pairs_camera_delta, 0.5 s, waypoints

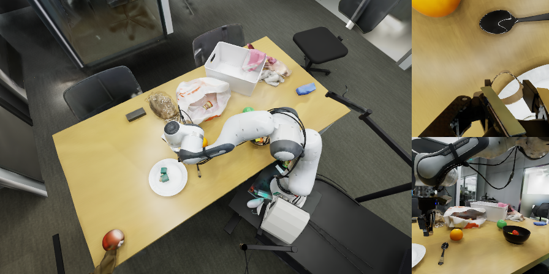R -138 106 1193, 2 43 90, 10 90 -43, 42. Camera 1194, 0 -45 -89

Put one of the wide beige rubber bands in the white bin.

position x=+136 y=-183 z=+36 rotation rx=+4.1 ry=-6.8 rz=-12.9 grip=-39
